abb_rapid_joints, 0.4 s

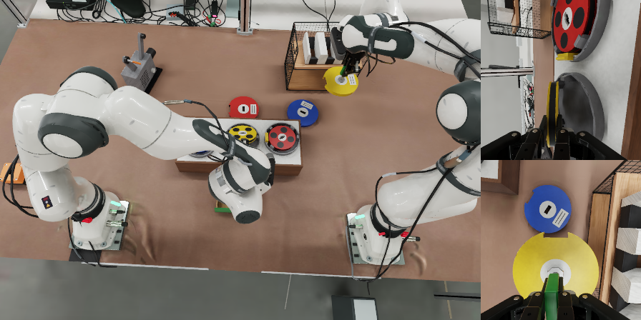R joints 5 3 8 -121 0 124 -85, 530 -393 234, 0 0 -100, 99 15 0, 14. L joints -59 27 -33 -118 81 99 -52, 234 -15 170, 88 5 -47, -47 -3 -88, 15. Camera -248 -16 1116, 40 1 -92, 5 -100 1
T_ROB_R: MoveAbsJ [4.9,2.9,7.7,-120.8,0.3,123.8,-84.6], vmax, fine, tool0;
T_ROB_R: g_MoveTo 13.6;
T_ROB_L: MoveAbsJ [-59.4,27.4,-32.8,-118.3,80.5,98.5,-51.7], vmax, fine, tool0;
T_ROB_L: g_MoveTo 15.3;

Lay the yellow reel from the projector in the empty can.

T_ROB_R: g_MoveTo 0.2;
T_ROB_L: MoveAbsJ [-59.4,27.8,-32.7,-118.6,80.9,98.7,-52.1], vmax, fine, tool0;
T_ROB_L: g_MoveTo 2.9;
